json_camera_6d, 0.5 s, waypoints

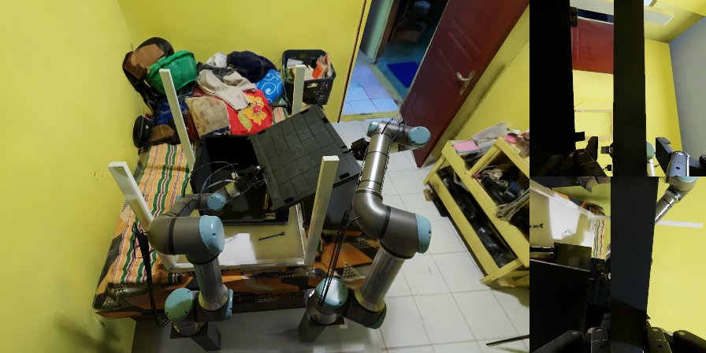R 366 -107 1185, -95 16 25, -30 -56 -77, 32. L 7 -31 1292, 86 -51 -2, -35 -55 -76, 64. Camera 1328, 0 -65 -76
{"right": {"position": [0.366, -0.107, 1.185], "rotation": [-0.020, 0.813, -0.582, -0.300, -0.561, -0.772], "gripper": 0.032}, "left": {"position": [0.007, -0.031, 1.292], "rotation": [-0.377, -0.660, 0.649, -0.347, -0.550, -0.760], "gripper": 0.064}}

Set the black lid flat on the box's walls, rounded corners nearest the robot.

{"right": {"position": [0.366, -0.107, 1.185], "rotation": [-0.020, 0.813, -0.582, -0.300, -0.561, -0.772], "gripper": 0.000}, "left": {"position": [0.011, -0.033, 1.292], "rotation": [-0.377, -0.660, 0.650, -0.347, -0.550, -0.760], "gripper": 0.064}}
